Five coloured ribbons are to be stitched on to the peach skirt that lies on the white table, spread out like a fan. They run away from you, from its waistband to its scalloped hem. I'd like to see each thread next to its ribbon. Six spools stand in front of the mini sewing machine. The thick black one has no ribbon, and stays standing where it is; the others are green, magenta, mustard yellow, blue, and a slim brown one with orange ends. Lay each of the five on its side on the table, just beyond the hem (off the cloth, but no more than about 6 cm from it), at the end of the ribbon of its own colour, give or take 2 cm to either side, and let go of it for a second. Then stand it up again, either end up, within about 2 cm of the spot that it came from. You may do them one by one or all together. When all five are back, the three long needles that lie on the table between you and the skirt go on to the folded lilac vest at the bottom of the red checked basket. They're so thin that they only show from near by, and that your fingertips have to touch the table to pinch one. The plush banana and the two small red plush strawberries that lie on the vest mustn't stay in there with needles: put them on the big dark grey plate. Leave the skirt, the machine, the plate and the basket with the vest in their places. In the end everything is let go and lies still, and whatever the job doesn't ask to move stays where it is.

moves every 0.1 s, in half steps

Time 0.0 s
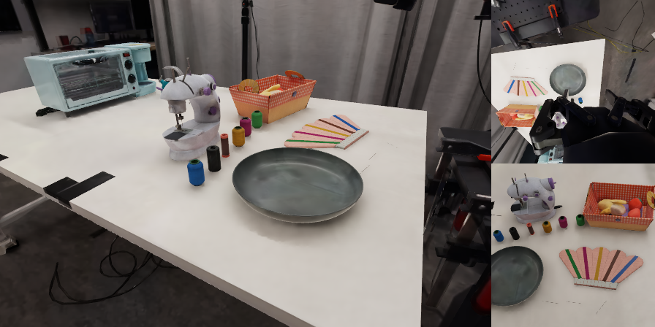C529 R541504335482598505440493420088e664400316

R494506503500500500468
R485512508502500501468
R463528519504502502470
R441544530505504503481
R418560545506506501491
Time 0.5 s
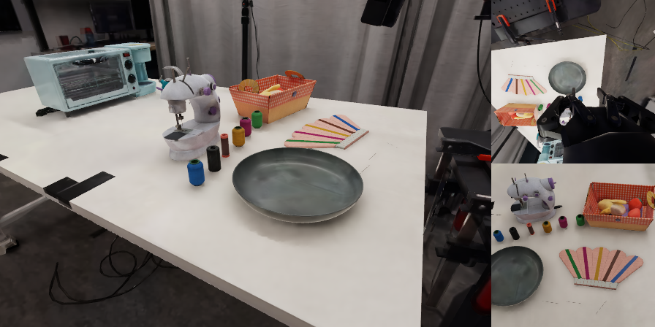C529 R537507337480598507440494421056e659399317

R399570551506508497500
R384572554505508496500
R372574555504508497500
R367578555503508499500
R367580552502510501500
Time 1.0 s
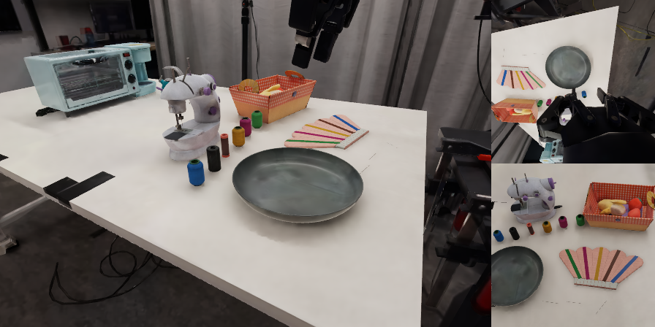C529 R521519348482597514436499423056e634397326

R368582550503510504500
R368582550502510505500
R368584550505510507500
R368588553506510510500
R369594556508510511500
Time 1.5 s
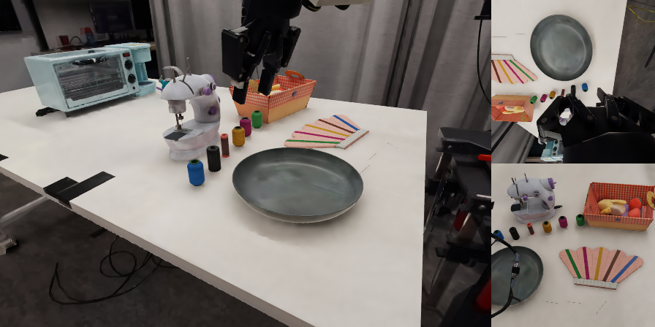C529 R501533357479596519432500426056e610404340

R370600554510510512500
R376606552511510513500
R379610550513510514500
R398604544513510514500
R413598540511508513500
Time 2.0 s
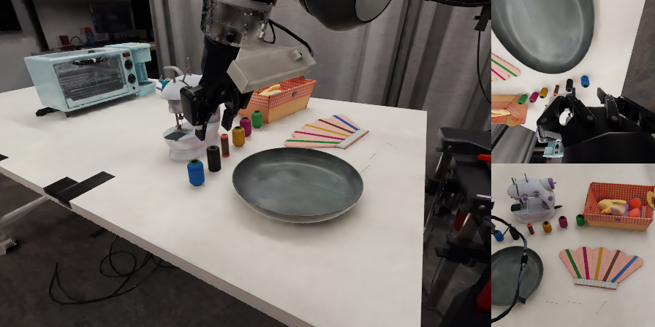C529 R484552366475593527428501431056e590418347

R434574531509506509500
R449552525507504508500
R462526516505502507500
R471508512503500506500
R477498509
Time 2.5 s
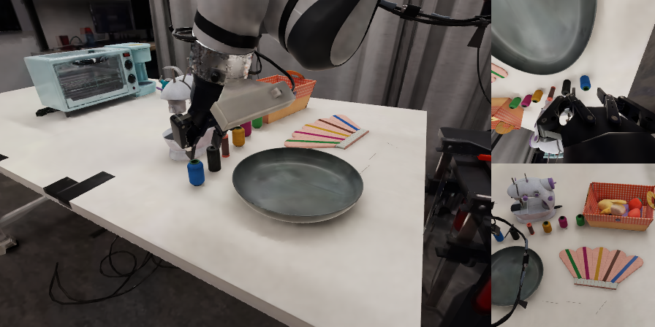C529 R479561369473591530426501432056e581426347

R481496506
R484496505
R486498504
R489500503
R492502503
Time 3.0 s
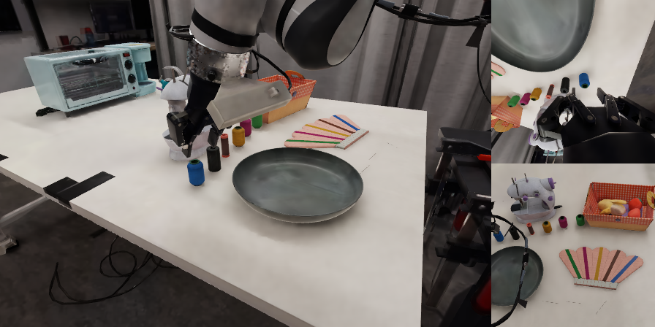C529 R477560370472591531427500432056e581426347

R496502500
hold
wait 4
R501506503
R498512504
R494532508
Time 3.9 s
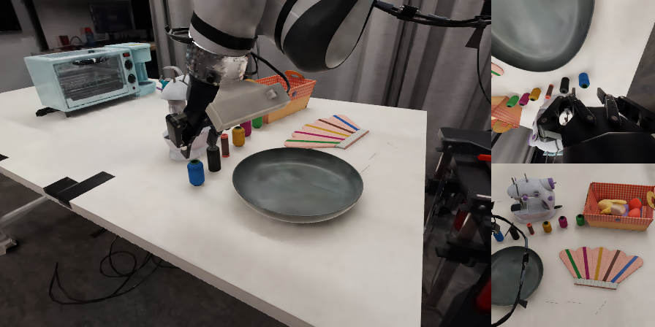C529 R476561370471591531427500432056e580428347

R488548510
R483560511
R481566510
R480554508
R481540506
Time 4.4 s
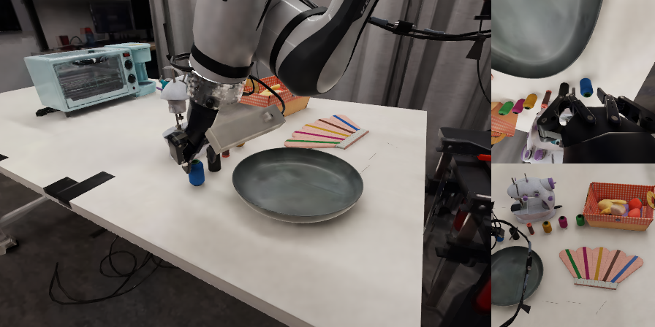C529 R475571372472591531427500432056e576434348

R483528507
R485522508
R487514507
R491508504
R495504502
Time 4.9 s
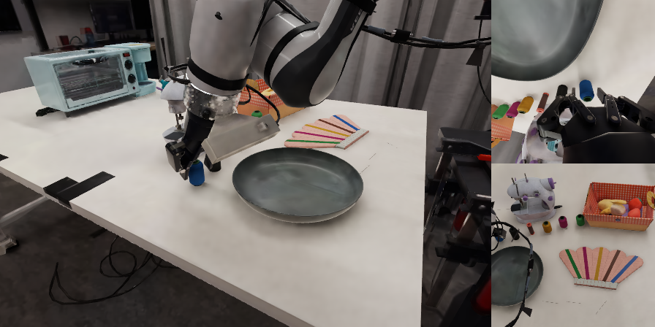C529 R473574373472591531427500432056e573438348

hold
hold
hold
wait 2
R500500500500500500460
R500500500500500500460
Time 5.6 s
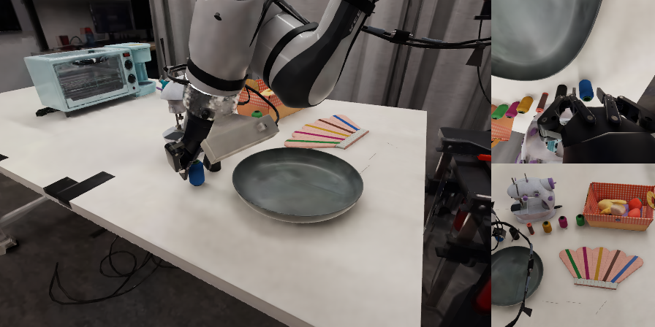C529 R473574373471591531427500432049e573438348

R500500500500500500460
R500500500500500500460
R500500500500500500467
R500500500500500500471
R500500500500500500471
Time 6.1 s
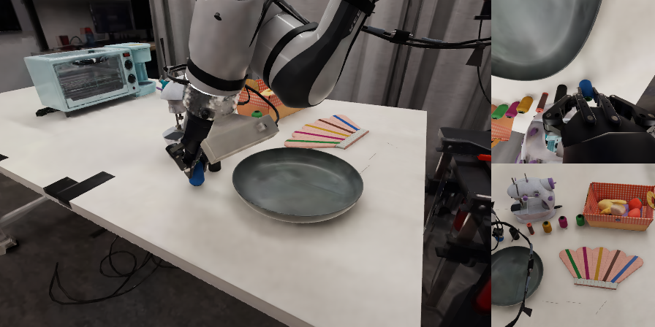C529 R473574373471591531427500432030e574438348

R500500500500500500471
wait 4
R500488500
R500474500
R513444505503496495490
R528414508506490489490
R562392524516476474490
R599384536520466461490
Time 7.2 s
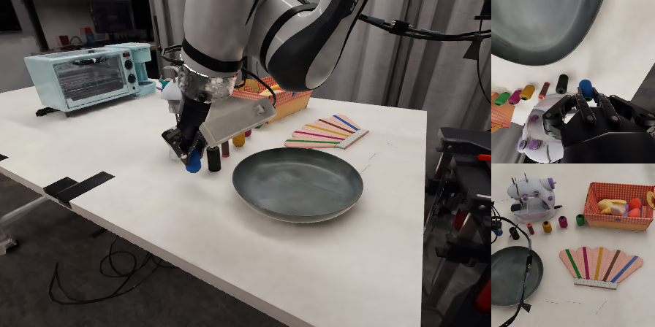C529 R473565376472590534432506427030e577433349

R631402555526458450490
R649422569527452444490
R657452584526448441490
R657472593525446439490
R652488602528444438490
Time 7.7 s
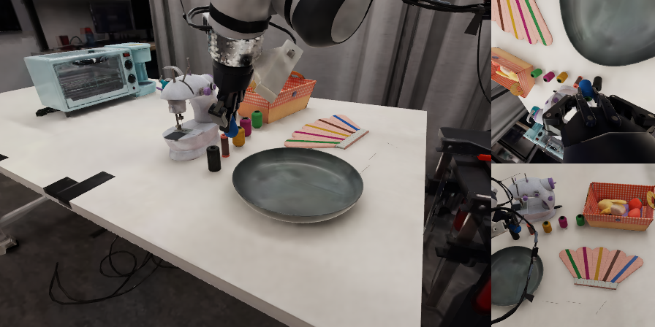C529 R493555392488588545463538415030e587422351

R646494608528444438490
R641498610528444438490
R636496612528446438490
R633494613528446438490
R630492613528446438490
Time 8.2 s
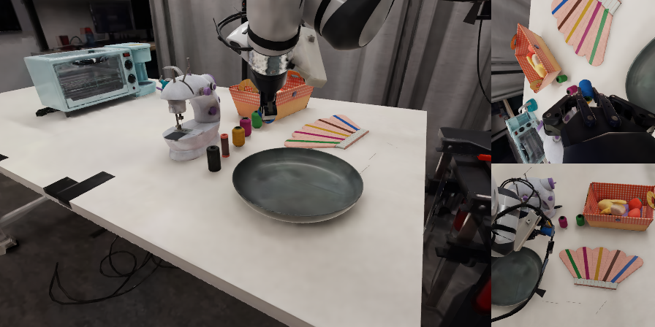C529 R515558416501580560510559420030e590420354

R628490613526448437490
R626490613525450436490
R622488612524450433490
R619488612522450432490
R618492611520452432490
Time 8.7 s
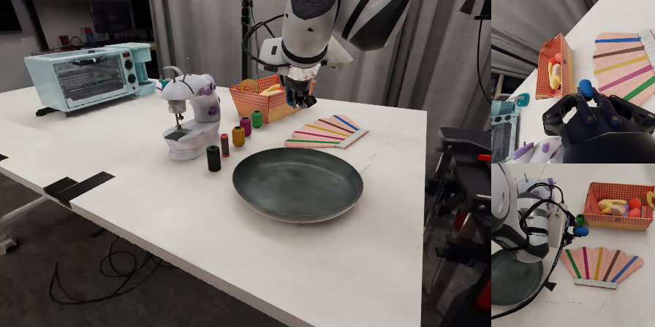C529 R535557439507567574557558442030e592420358

R616494610520452432490
R613498611520452432490
R613502611520452432490
R610512609520454432490
R607520610520456432490
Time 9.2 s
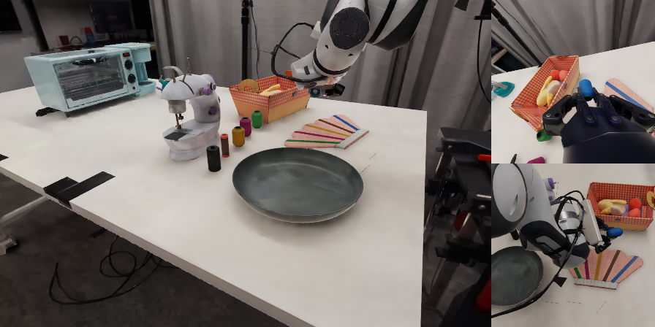C529 R556558462506553584590533472030e591424364

R600540607518458435490
R589558606518460440490
R565574586514468451490
R546586567511476461490
R521576542509486475490
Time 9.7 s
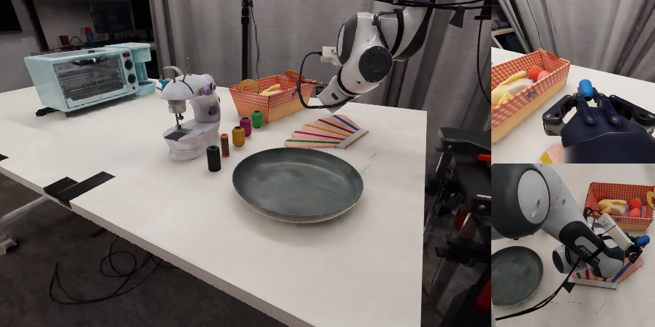C529 R572568478503545589600505495030e588435373

R503562524506492485490
R495542513504496493490
R494528508
R497518505
R498514504
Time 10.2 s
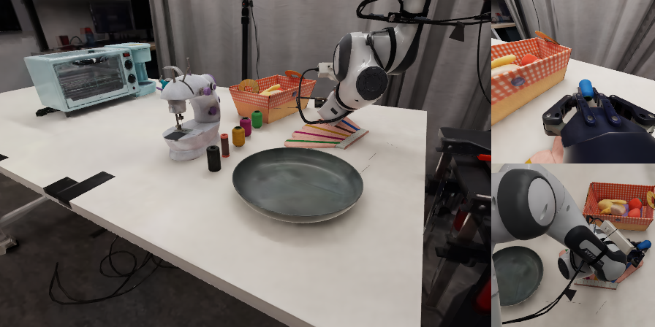C529 R572576480502544590600500498030e584443375

R501512503
R502510501
R502508501
R504504502
R504502502
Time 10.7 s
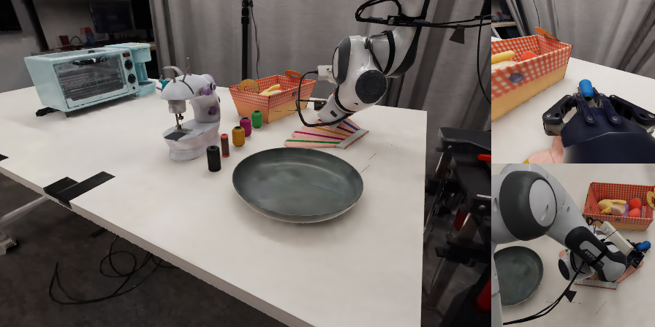C529 R571578480502544590600499498030e583444376

hold
hold
hold
hold
hold
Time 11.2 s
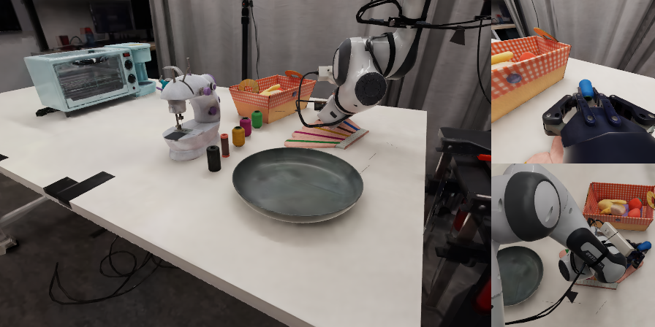C529 R572578480502543590600500497030e584444377

hold
hold
hold
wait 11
R501498498500500500525
R501498498500500500525
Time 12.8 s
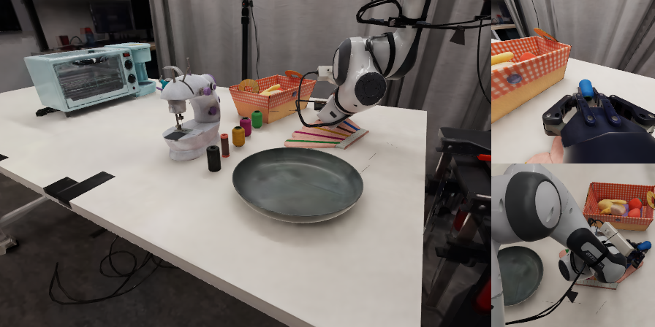C529 R572578480502543590600500497034e584444377

R501500498500500500525
R501500498500500500517
R501500498500500500507
hold
hold
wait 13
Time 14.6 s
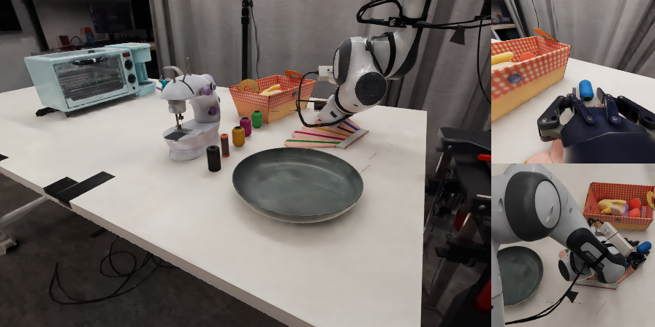C529 R572578480502543590600500497054e584444377

R500500500500500500460
R500500500500500500460
R500500500500500500460
R500500500500500500460
R500500500500500500469
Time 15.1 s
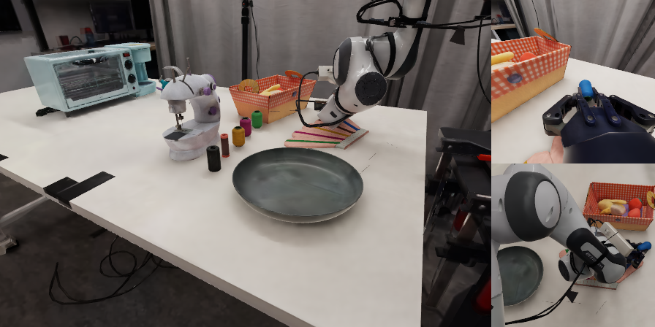C529 R572578480502543590600500497029e585444377

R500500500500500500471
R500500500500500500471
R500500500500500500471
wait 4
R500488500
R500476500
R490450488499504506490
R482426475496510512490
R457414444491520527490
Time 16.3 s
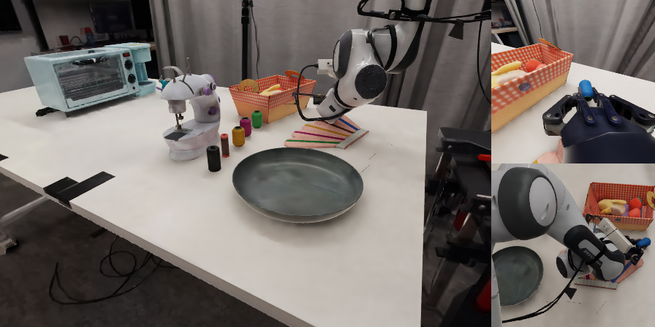C529 R570571479502542591600503496029e586439374

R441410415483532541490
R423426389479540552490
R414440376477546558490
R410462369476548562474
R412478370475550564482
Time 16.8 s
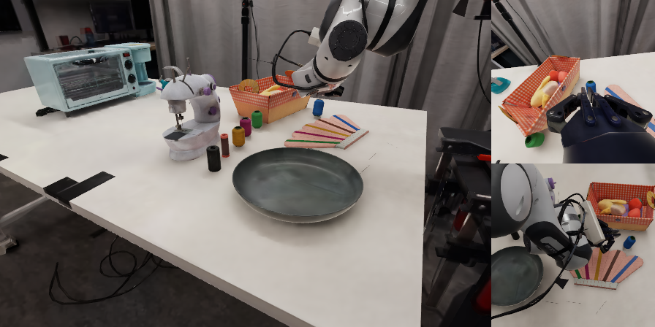C529 R553558461508552585590533471008e591425365

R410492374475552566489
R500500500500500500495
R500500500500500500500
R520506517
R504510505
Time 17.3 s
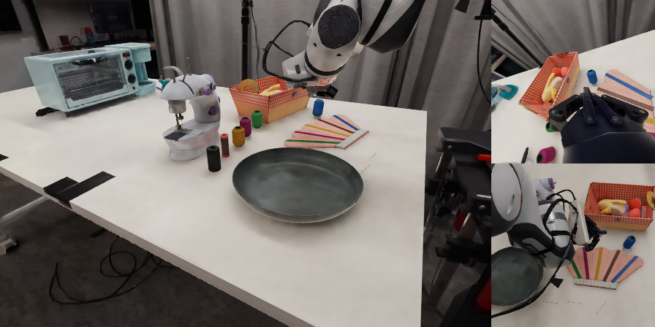C529 R549557453509555583583542463000e592422362

R493508501
R493508501
R493508501496502503540
R493508501496502503540
R493508501496502503540
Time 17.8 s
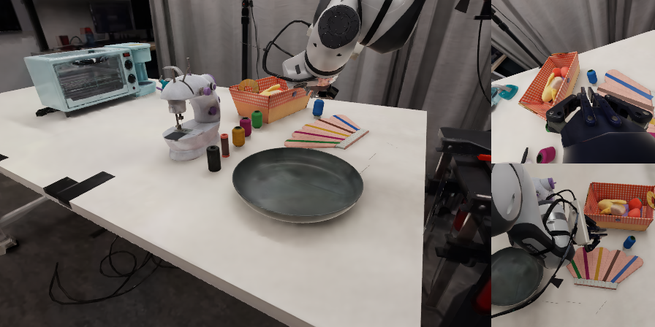C529 R549557453509555583583542463018e592422362

R493508501496502503540
R493506501496502503534
R495506502499502502525
R498506504499502502514
R499506502500502500505
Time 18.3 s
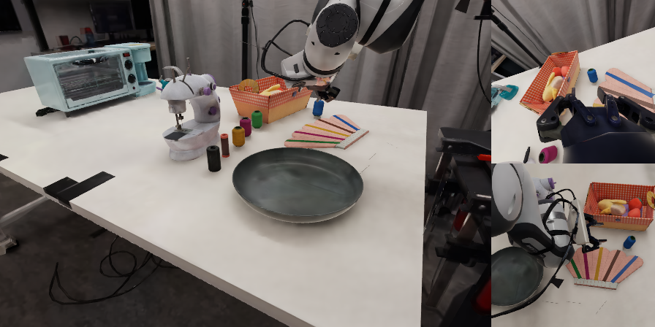C529 R548557453509556582582542462057e592422362

R499506502
R499504502
hold
hold
hold
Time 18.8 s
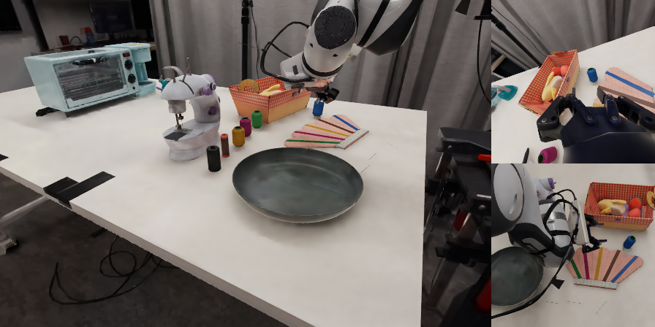C529 R548558453509556582582542462056e591423362

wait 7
R504498502500504504500
R505498503498510508500
R510496507498526521500
R514496512497538532500
R518492514494552546500
R521492516492562554500
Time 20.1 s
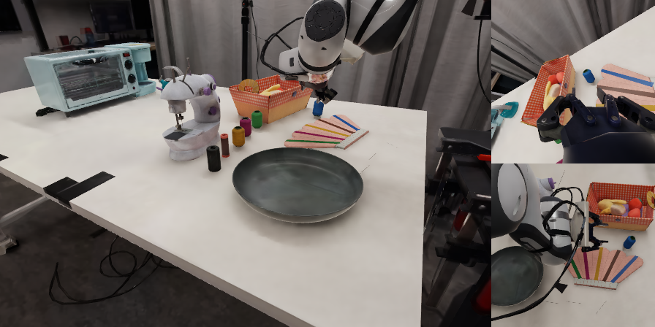C529 R551557455517560578564553445056e592423364

R523488517489568560500
R524484515490572562500
R522480514490572562500
R523478512490574562500
R521480511492574563500
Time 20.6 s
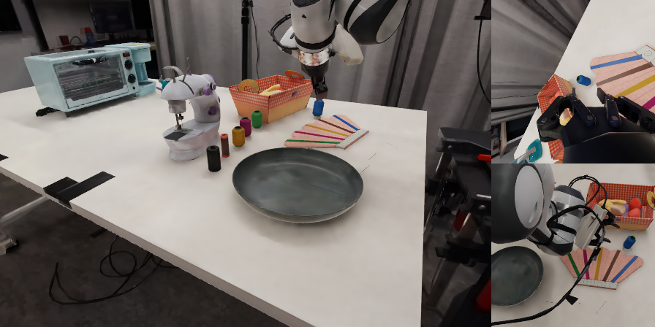C529 R556556459526573563508563423056e597421368

R521480511492574563500
R519482510493574564500
R519484510494574563500
R519486510494574563500
R519488508493574562500
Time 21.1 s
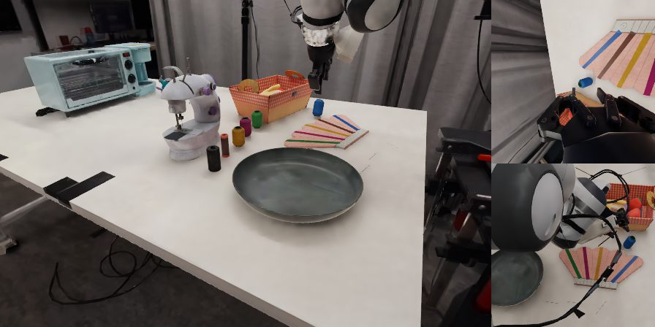C529 R560554463521586547448551431056e604419372

R520492506493574562500
R520496504494574563500
R520500501495574561500
R517504498495576561500
R514510496495574561500
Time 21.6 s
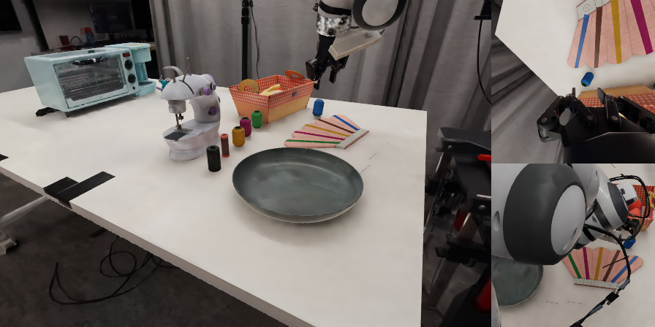C529 R563555468506593537408519467056e609419376

R509514496495574561500
R503520495494564554500
R498526495495556549500
R495526493495542536500
R496524491496530525500
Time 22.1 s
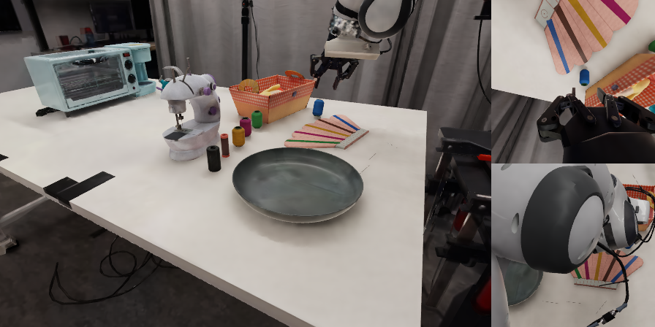C529 R564558470491593536401489504056e612420379

R494516490497518514500
R495510488497508510500
R495504488499504506500
R497502489
R498504490
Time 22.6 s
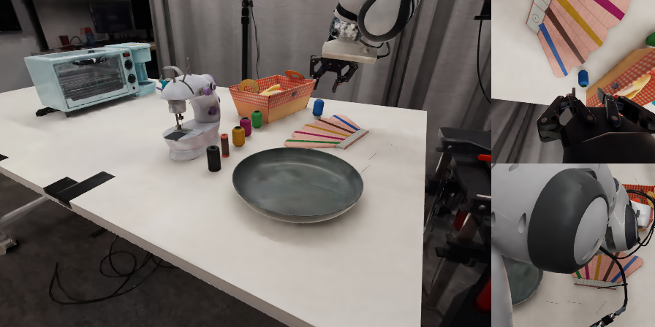C529 R563559470489593536402485509056e612421380

R499504488
R501504489
R500502491
R500500496
hold
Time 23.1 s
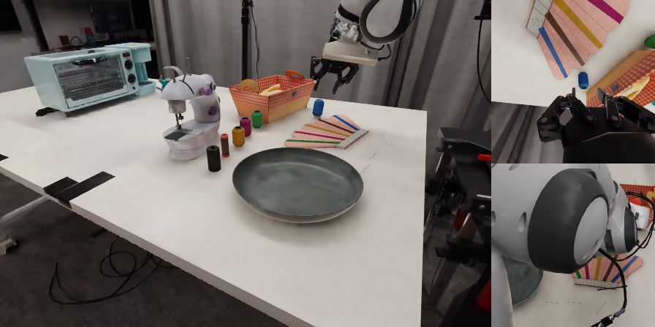C529 R563559468488593535402484510056e612421380

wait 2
R499504502
R498512504
R496532512
R492552519498500499500
R491566527
R487572534498498499500
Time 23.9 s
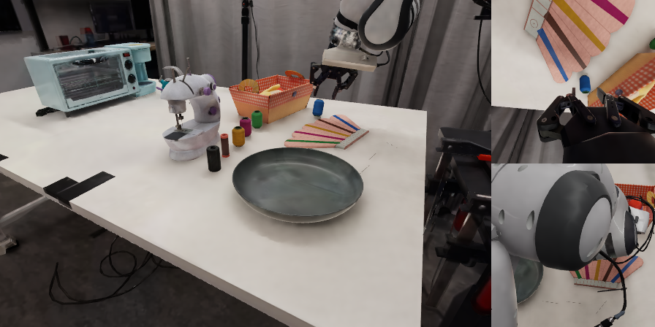C529 R563565468488593534402484510056e611424383

R486560536
R487548534
R489534530
R491526527
R491520522
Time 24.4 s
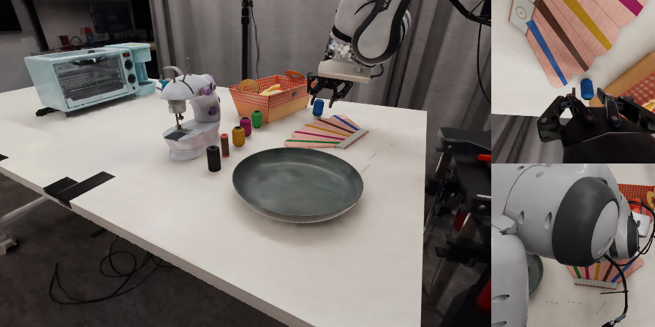C529 R562572471488594533402484510056e608430387

R492516520
R492514519
R493510517
R494508515
R495508513
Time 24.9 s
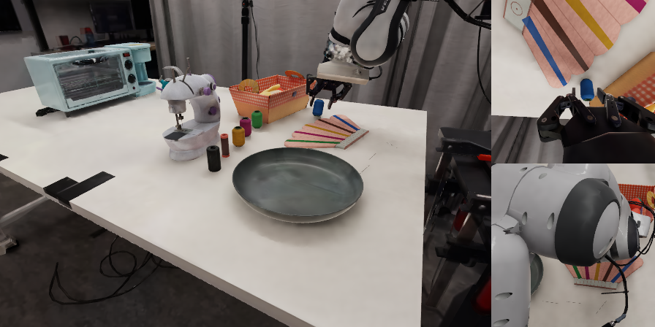C529 R562573472488593534402484510056e608431388

R495506513
R496506512
R497506510
R499504506
hold
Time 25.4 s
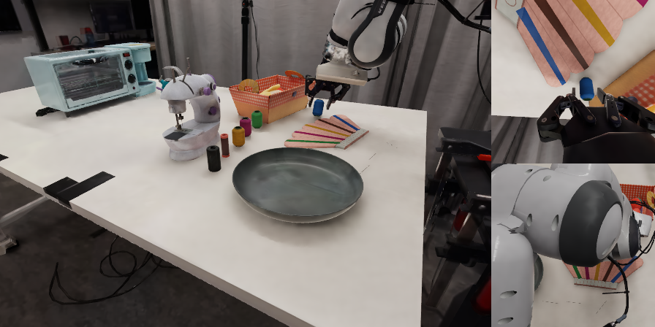C529 R561574473488593534402484509056e608432389

hold
hold
R502498496
R502498496
R502498496
R502498496
R502498496
R502498496
R502498496
R502498496
R502498496
R502498496
R502498496
R502498496
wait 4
R500496500
R500496500498502499460
R500498500498502499460
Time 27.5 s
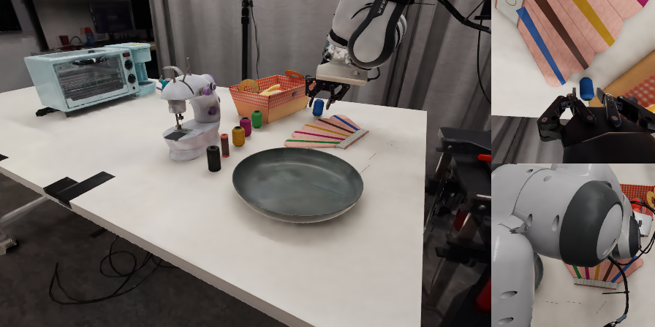C529 R561574473488593534402484509049e608432389

R501500498498500499460
R501500498499500497460
R501502498499500497468
R501502498499500497471
R503502499499500497471
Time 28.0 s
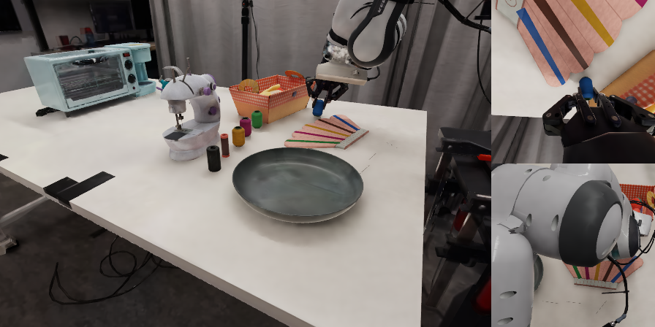C529 R561574473488593534402484509030e608432388

R503502499498500499471
hold
hold
hold
hold
hold
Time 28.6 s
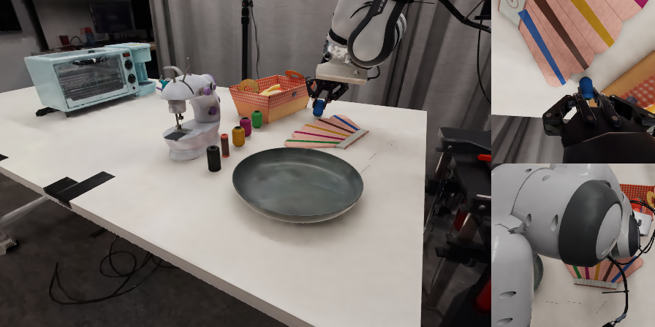C529 R561574473489594533402485510030e608432388

hold
hold
hold
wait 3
R499490502
R499478502
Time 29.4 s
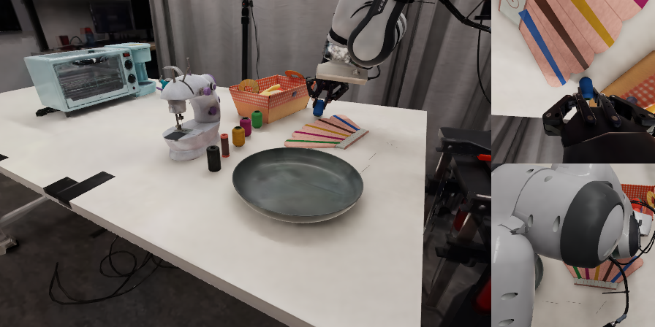C529 R562574473489594533402485509030e608431388

R489450490501500498490
R477422479499498497490
R448404444499496493490
R425394411497494489490
R404406382498492486490
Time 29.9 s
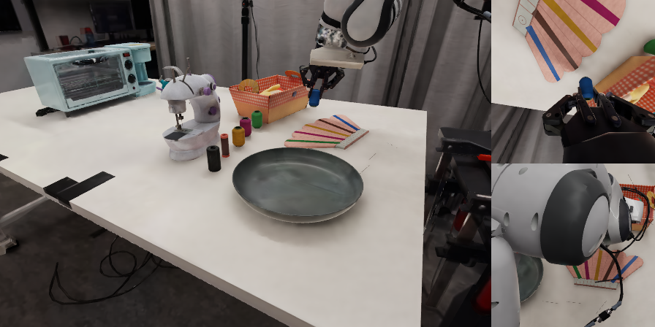C529 R554562467492595531401490506030e608424381

R394420366498492486490
R394442363503492486490
R398458367506492485490
R400472376512490486490
R400478380515488488490
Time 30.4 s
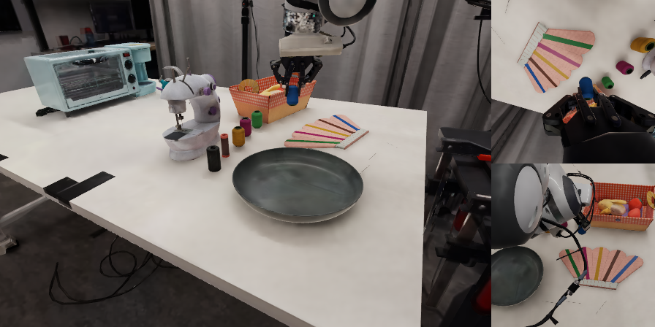C529 R531554439499595530400500497030e600417364

R398482384518488491490
R395482386522488493490
R390480391524488497490
R384478394529486501490
R381478395531486505490
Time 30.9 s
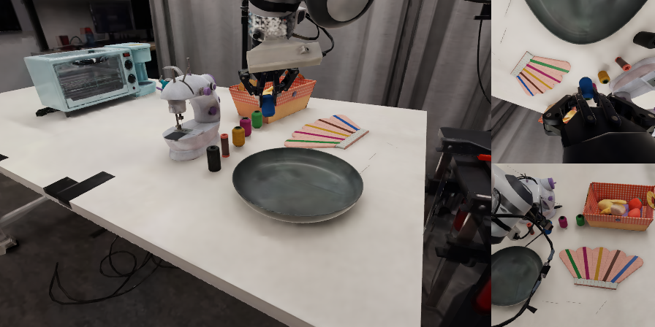C529 R512552413500592539401505486030e592417351

R379482396533486506490
R374492396534486509490
R370500395535484511490
R367514396537484515490
R365526395538484518490
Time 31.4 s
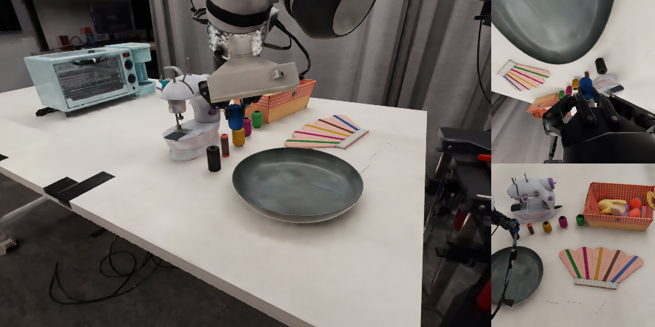C529 R492550389492584554403506476030e585420337

R371552405535484519490
R376574413533484519490
R399590443526488518490
R418598466523490517490
R437580492516494513490
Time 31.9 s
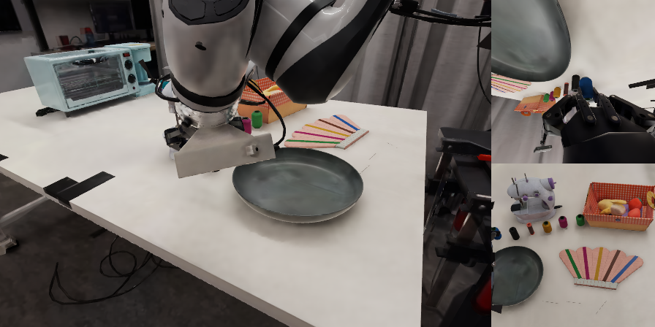C529 R479564373483574565405504470030e574433325

R450560505512494511490
R457536509508494511490
R461522506506494510490
R464516499503494511490
R468516497503494511490
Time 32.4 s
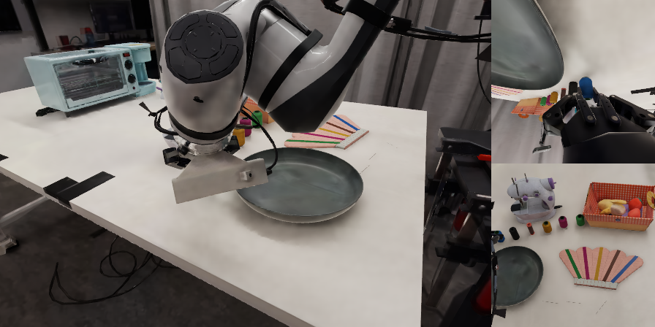C529 R477571374483572567405504471030e570441323

R471516496503494511490
R471514494502494510490
R471510494502494510490
R470508493502494510490
R470506493502494510490
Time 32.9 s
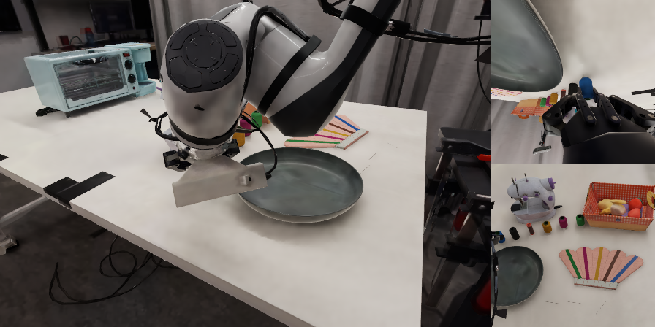C529 R477572374483572567404504471030e569442323

R471506494502494510490
R471506494502494510490
R476506494501494507490
R484504496502496505490
R492502498
